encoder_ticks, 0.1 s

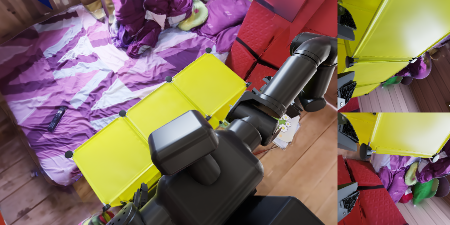R joints 12 -114 99 -113 -41 -56 -69, 110 -621 62, 71 -44 -55, -2 -79 61, 56. L joints -27 94 -137 -141 80 -58 -16, 129 175 61, 70 -61 -37, -1 -53 85, 55. Camera 27 103 963, 29 -26 -92, -67 -75 0
2190,750,3169,761,1587,1412,1260,56,1736,3123,489,446,2954,1384,1866,55

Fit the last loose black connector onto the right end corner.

done
